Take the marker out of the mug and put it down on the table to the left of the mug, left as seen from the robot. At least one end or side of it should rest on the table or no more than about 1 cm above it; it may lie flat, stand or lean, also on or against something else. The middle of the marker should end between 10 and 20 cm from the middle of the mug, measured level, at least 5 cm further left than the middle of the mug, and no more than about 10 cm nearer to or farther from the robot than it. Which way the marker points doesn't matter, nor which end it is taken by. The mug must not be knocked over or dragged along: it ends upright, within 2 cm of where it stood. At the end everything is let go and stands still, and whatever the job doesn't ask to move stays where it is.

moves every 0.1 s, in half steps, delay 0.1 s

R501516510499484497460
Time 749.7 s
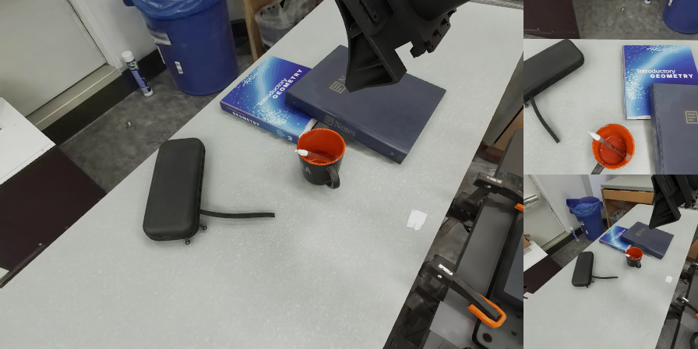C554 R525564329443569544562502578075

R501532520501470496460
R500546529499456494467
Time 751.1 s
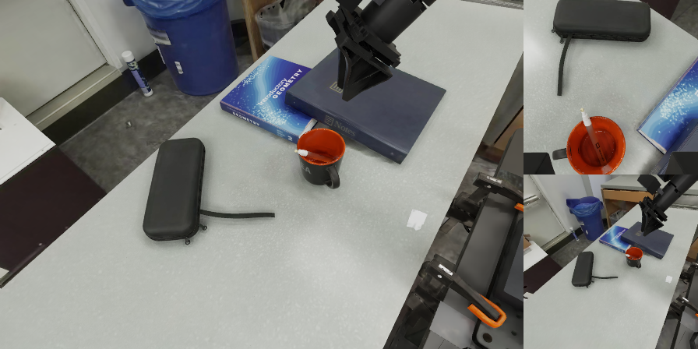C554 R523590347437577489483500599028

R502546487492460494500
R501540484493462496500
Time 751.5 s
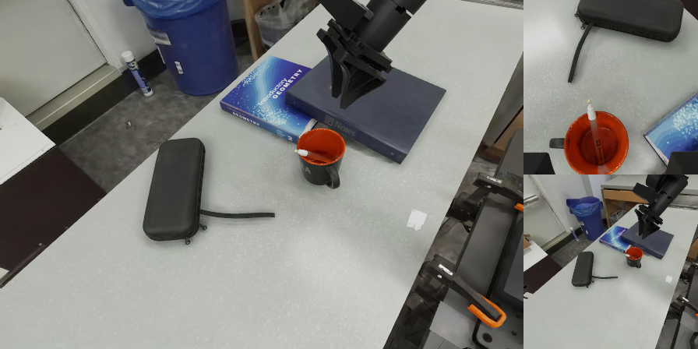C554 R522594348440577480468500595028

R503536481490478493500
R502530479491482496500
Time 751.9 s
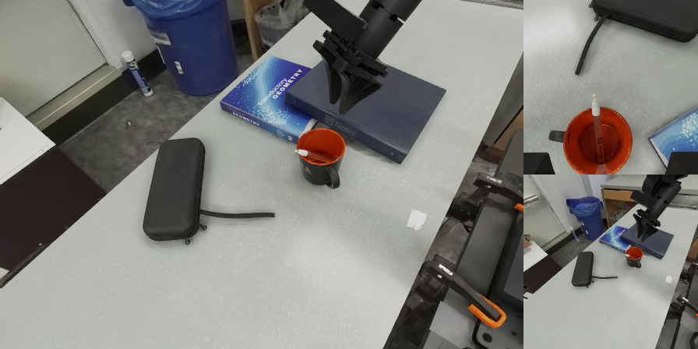C554 R522597348443578475461501592028

R495532482491484496500
R495532479491484496500
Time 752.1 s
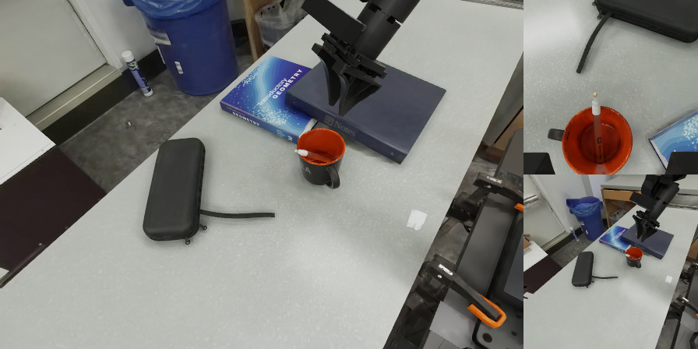C554 R522599348444578473457501590028

R495526479491486496500
R496522481491490496500
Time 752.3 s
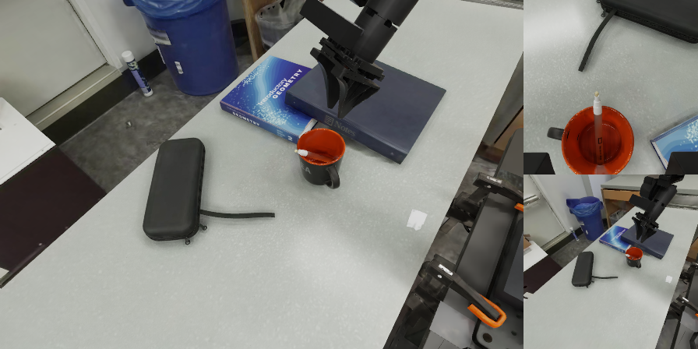C554 R521600348445579471455501589028

R498518482491494496500
R501516481491496496500
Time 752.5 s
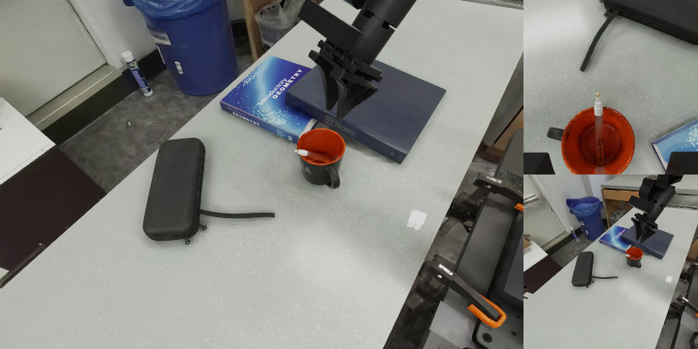C554 R521600348445579471454501589028

R501516481491496496500
R502516482491496496500
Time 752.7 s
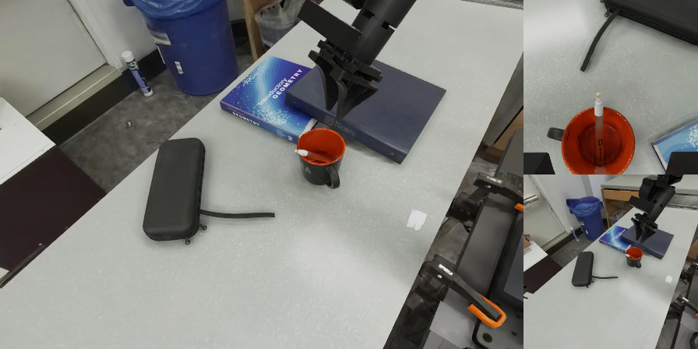C554 R521600348446579471454501589028

R501514484492496497500
R502510489494498498500
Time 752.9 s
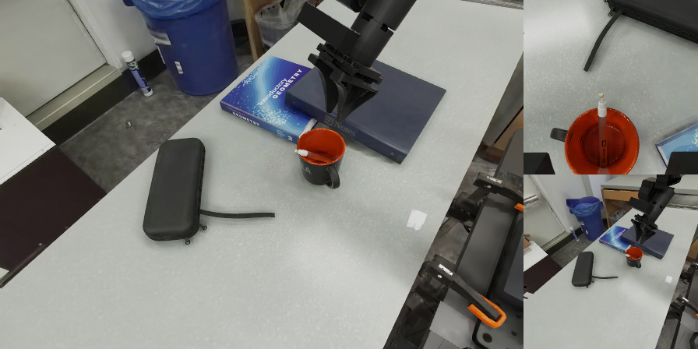C554 R521601346447579468453504588028

R501504496
hold
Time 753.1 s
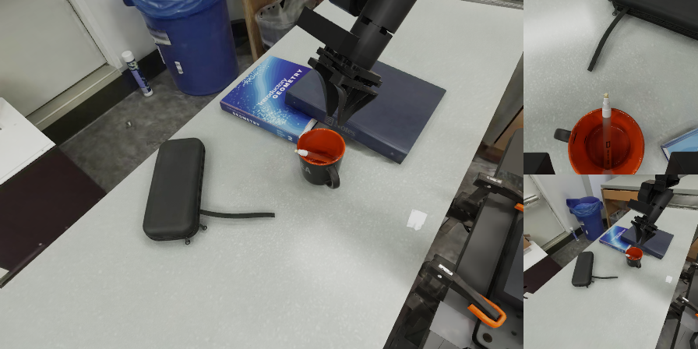C554 R521602346447578467453505588028

hold
hold
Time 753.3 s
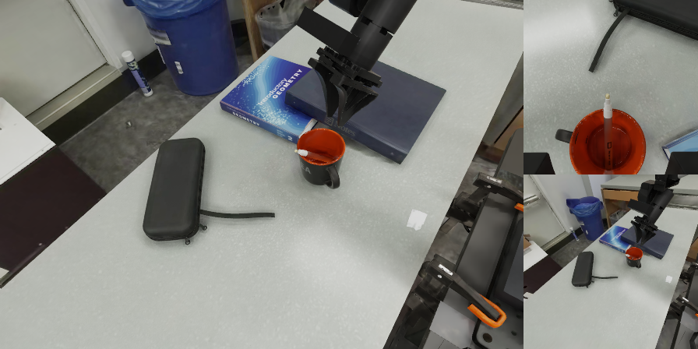C554 R521602345447578467453506588028

hold
R479522495503502502500
R461542490505502503500
R459548489505502503500
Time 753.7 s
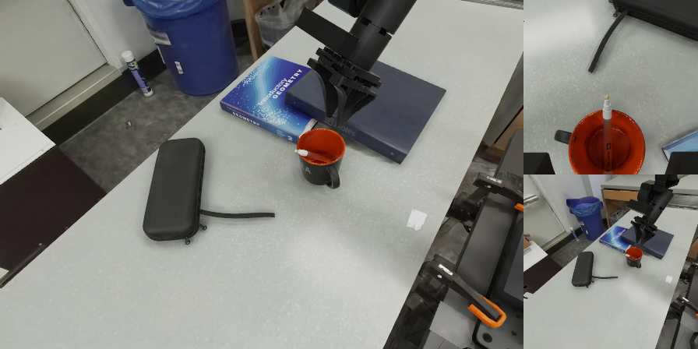C554 R519603345447578467452504588028

R460550488
R467546495503506502500
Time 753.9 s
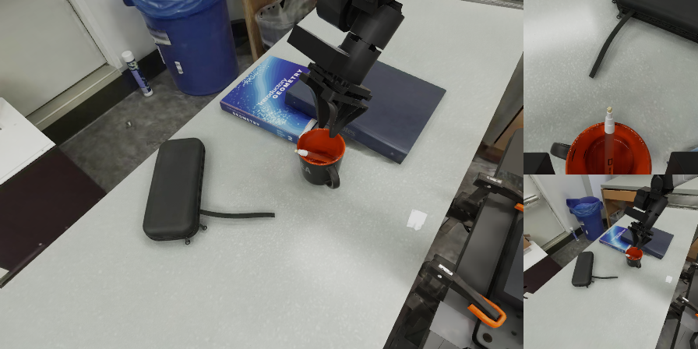C554 R516607342447578466451504587028

R472542495503506502500
R476538493
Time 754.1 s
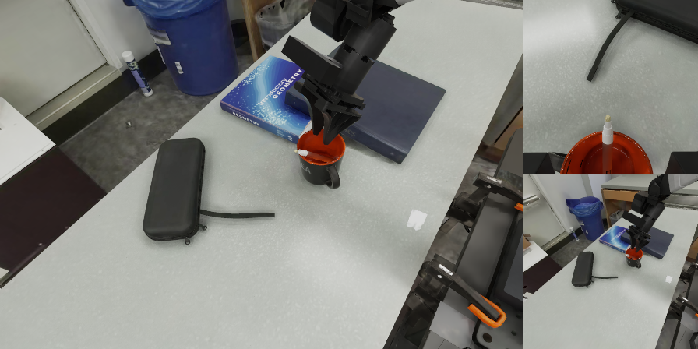C554 R514610341447578467451504587028

R483528496
R489524498501504498500
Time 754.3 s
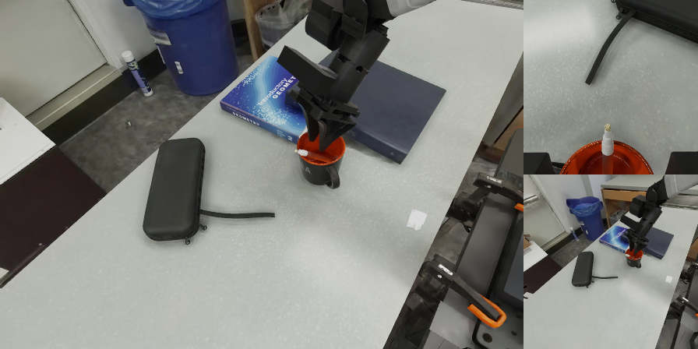C554 R512612340446577467451504587028

R494522498
R496524495
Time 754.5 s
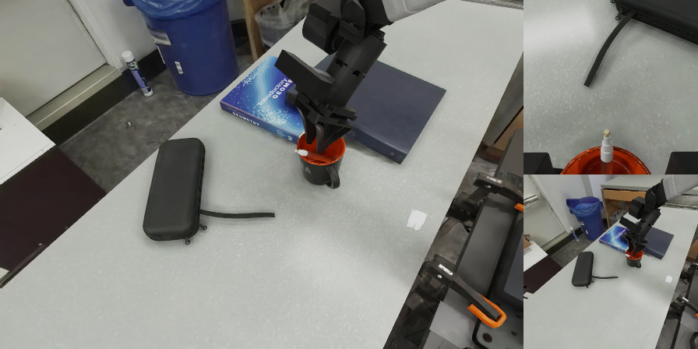C554 R511613340446577467451503587028

R497526491
R498526489499502494500
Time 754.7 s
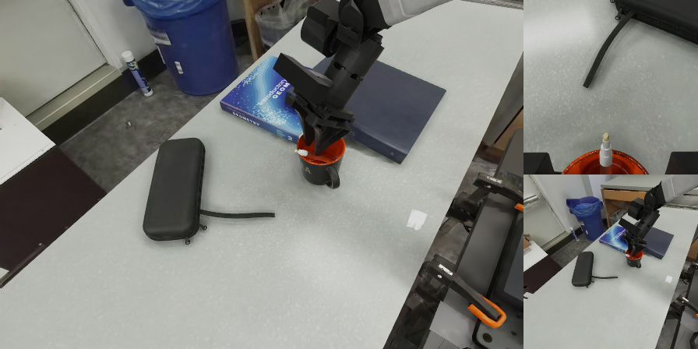C554 R511615339446577466451504587028

R498526492
R498520496
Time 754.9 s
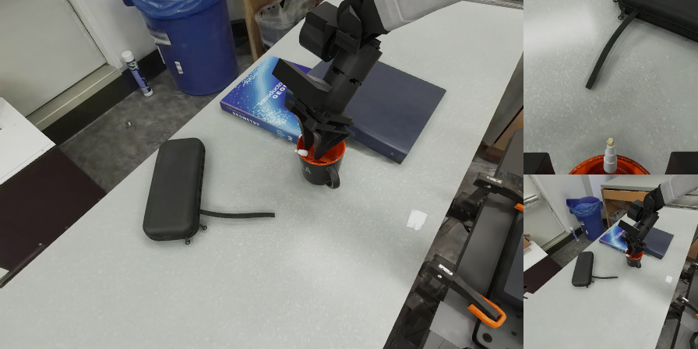C554 R510616338447577465450505587028

R502516501
R503512502
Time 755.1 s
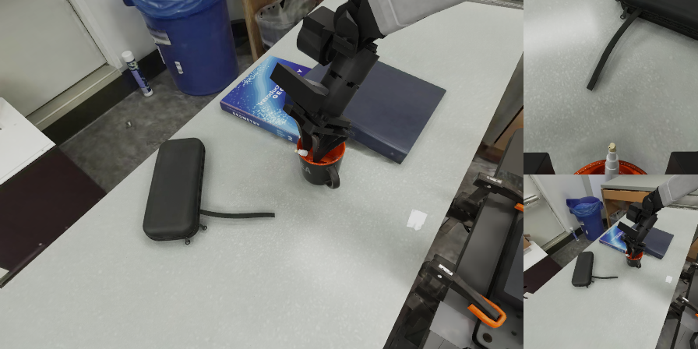C554 R510616338447577465450505587028

R506512502
R506512502
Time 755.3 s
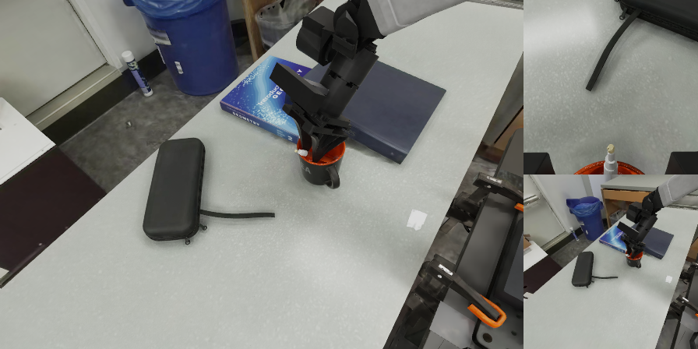C554 R510616338447577465450504587028

R507512500
R506508502
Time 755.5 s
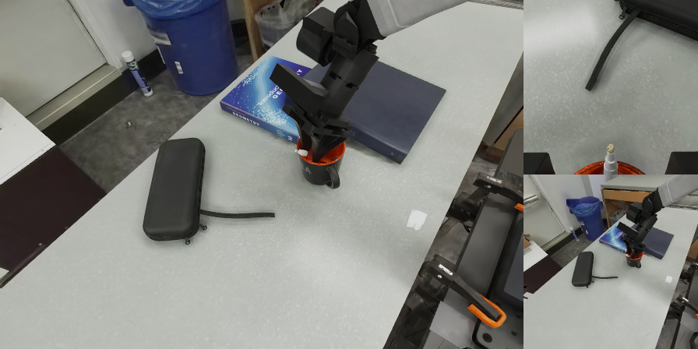C554 R510617338447578466451505587028

R503504502
hold
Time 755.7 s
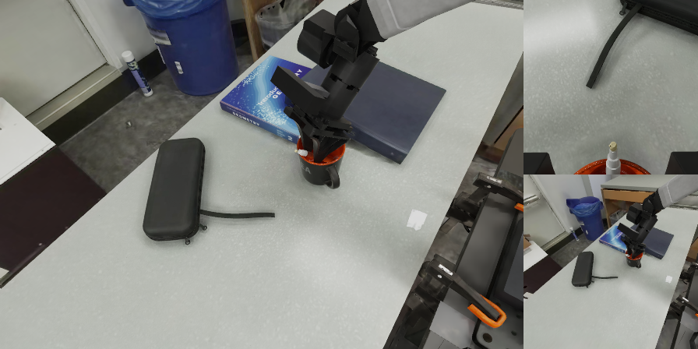C554 R510617338448578466452505587028

hold
hold
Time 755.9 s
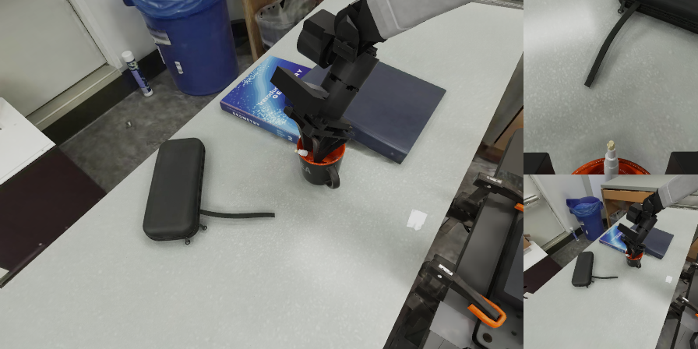C554 R510618338448579467452505588028

hold
hold
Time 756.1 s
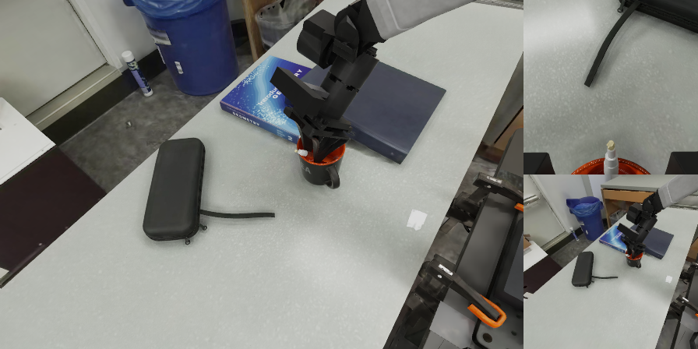C554 R510618338448579467452505588028

R500498500499500502472
R500498500499500502472
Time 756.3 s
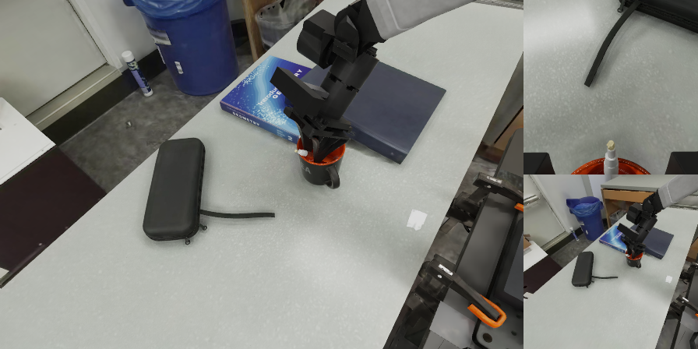C554 R510618338448579467452505588015

R500498500499500502485
R500498500499500502492
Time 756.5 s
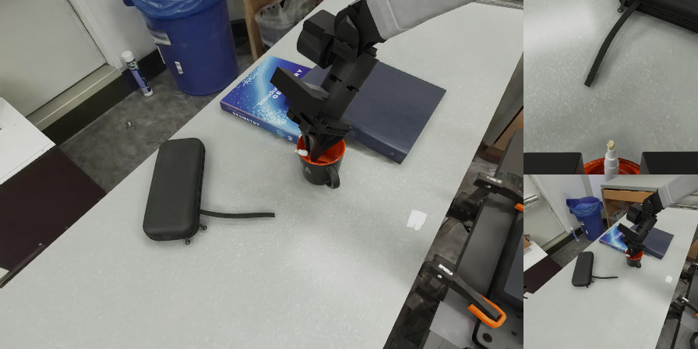C554 R510618338448579467452505588008

R500498500500500500492
R500498500500500500492
R498474499
R495448497
R490406493501500498492
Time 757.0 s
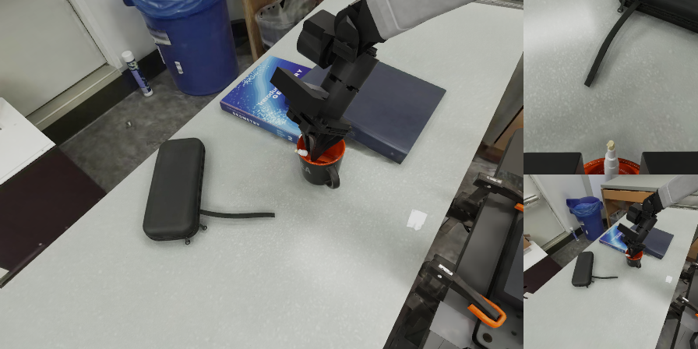C554 R511617337448579466452506588008

R484368492503502495492
R482350473512506482492
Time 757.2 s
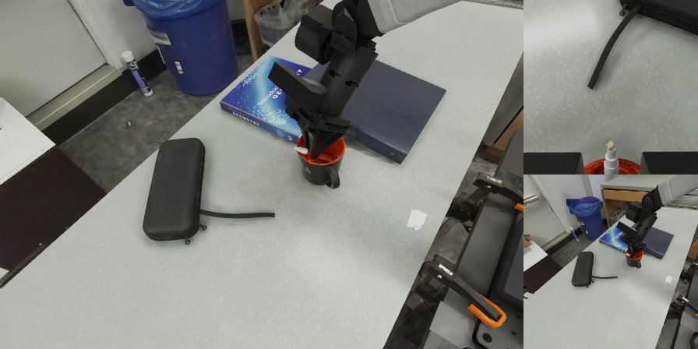C554 R509611338449579466452507587008

R486354452517510468492
R496406423517514456492
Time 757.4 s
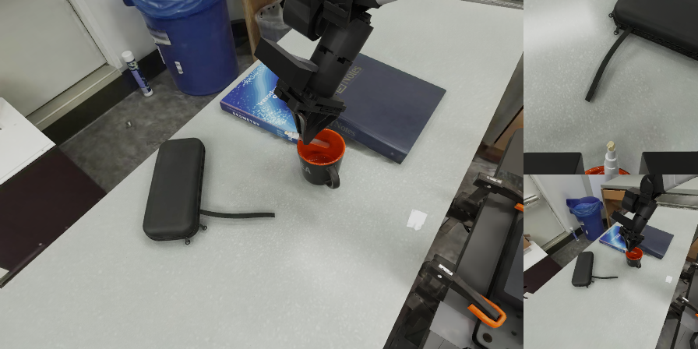C554 R505599336451582471452503588008

R508458409515516452492
R523496419512520453492
